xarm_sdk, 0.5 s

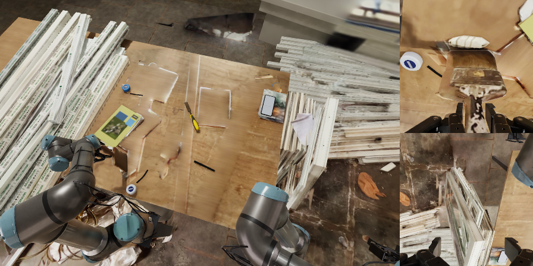R 197 -595 522, 48 1 -88, -1 100 0, 88. L 320 646 209, 27 -58 -77, 91 42 0, 35. Camera 60 33 1358, 41 11 -90, 27 -96 0
right.set_servo_cartesian([197.2, -594.6, 521.6, 179.8, 28.8, -179.3])
right.set_gripper_position(849)
left.set_servo_cartesian([320.2, 645.8, 209.4, 179.7, 39.6, 114.4])
left.set_gripper_position(335)

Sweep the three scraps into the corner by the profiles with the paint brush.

right.set_gripper_position(850)
left.set_servo_cartesian([302.3, 684.2, 210.3, 179.6, 39.6, 110.4])
left.set_gripper_position(0)
